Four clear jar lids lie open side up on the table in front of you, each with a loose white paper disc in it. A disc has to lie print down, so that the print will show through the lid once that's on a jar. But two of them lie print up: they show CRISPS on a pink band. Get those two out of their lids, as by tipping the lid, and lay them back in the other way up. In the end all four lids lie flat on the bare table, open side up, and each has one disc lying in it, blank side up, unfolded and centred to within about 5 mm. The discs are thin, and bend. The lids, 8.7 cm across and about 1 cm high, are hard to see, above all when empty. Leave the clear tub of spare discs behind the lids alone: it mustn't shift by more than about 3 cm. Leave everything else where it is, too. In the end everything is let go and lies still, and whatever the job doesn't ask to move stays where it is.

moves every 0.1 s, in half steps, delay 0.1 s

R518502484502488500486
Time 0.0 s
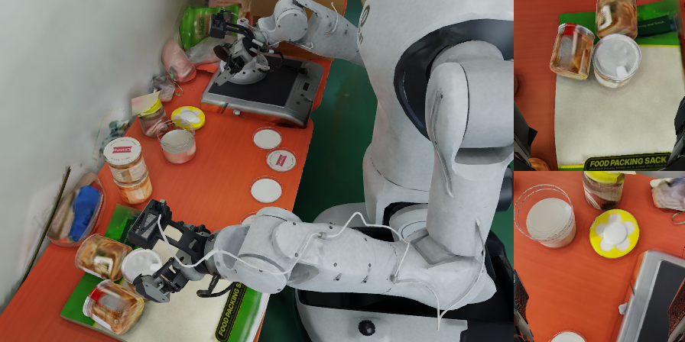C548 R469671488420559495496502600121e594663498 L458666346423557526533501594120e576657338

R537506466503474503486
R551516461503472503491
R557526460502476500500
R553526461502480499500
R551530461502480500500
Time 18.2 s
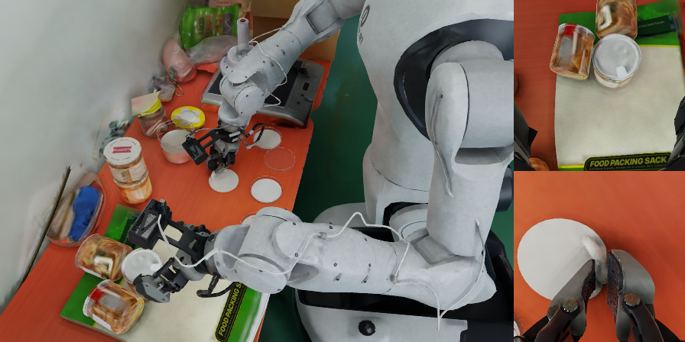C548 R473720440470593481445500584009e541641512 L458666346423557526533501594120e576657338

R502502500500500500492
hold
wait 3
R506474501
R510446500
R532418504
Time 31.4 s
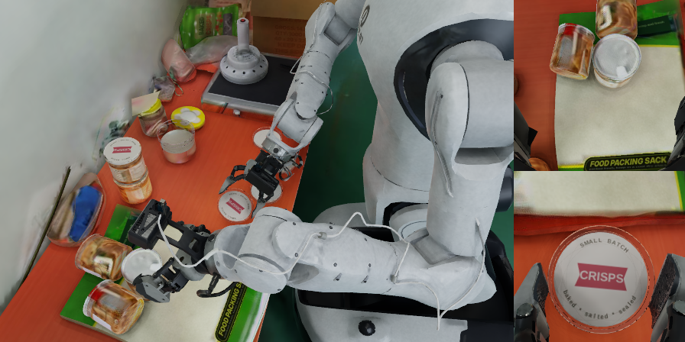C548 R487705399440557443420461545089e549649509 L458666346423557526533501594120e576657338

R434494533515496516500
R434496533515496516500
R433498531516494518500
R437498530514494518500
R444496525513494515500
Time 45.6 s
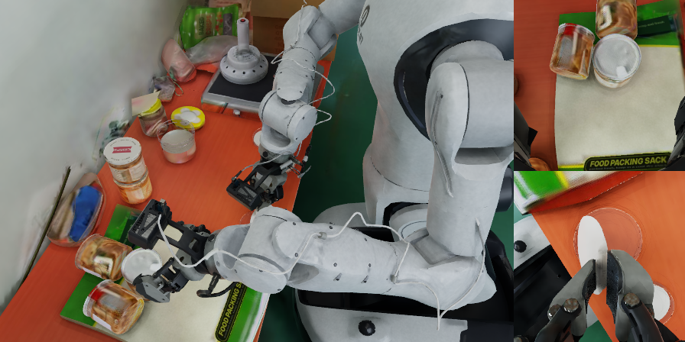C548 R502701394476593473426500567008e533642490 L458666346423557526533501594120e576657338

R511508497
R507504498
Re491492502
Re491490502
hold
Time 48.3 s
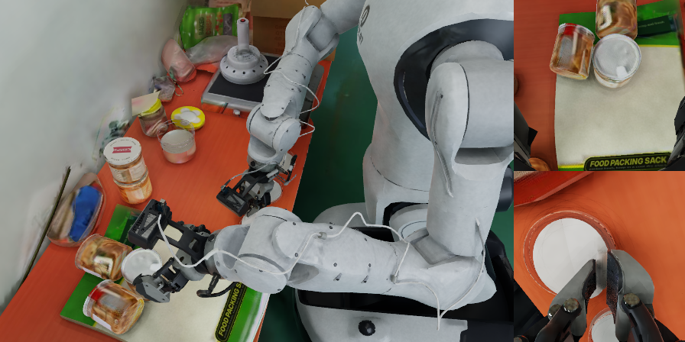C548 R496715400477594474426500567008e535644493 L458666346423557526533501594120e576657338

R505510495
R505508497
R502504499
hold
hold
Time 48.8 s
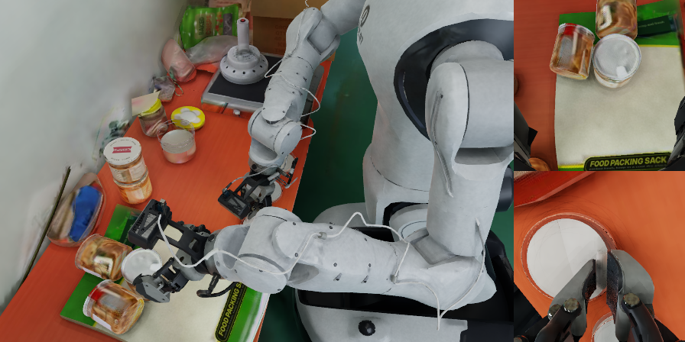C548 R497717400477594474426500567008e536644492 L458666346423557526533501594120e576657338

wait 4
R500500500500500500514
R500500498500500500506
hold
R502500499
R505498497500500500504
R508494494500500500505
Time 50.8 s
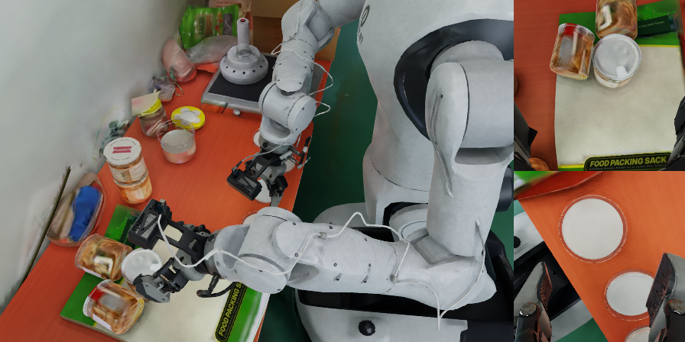C548 R502700399476593474425499567084e532640495 L458666346423557526533501594120e576657338

hold
hold
hold
hold
hold
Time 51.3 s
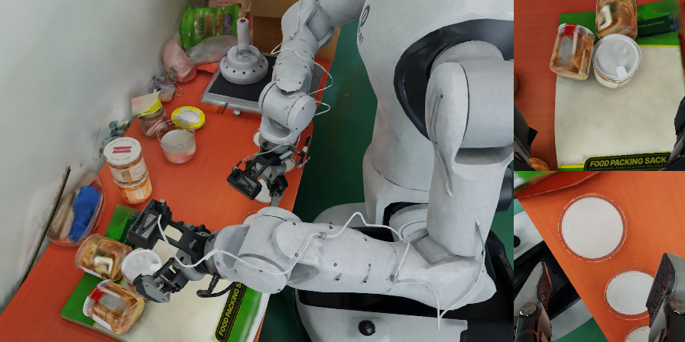C548 R502700400476593474425500566084e532640496 L458666346423557526533501594120e576657338

hold
hold
hold
hold
hold
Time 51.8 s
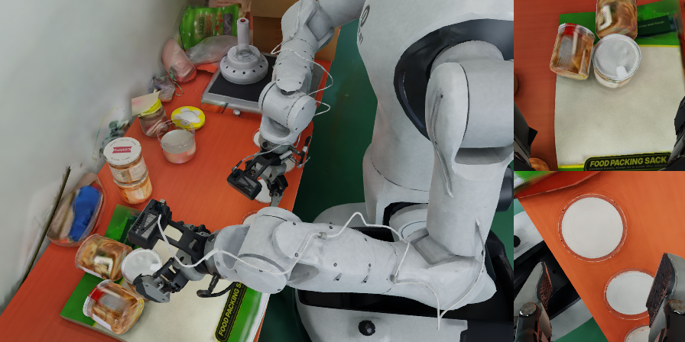C548 R502700400476594474425500566084e532640496 L458666346423557526533501594120e576657338

done
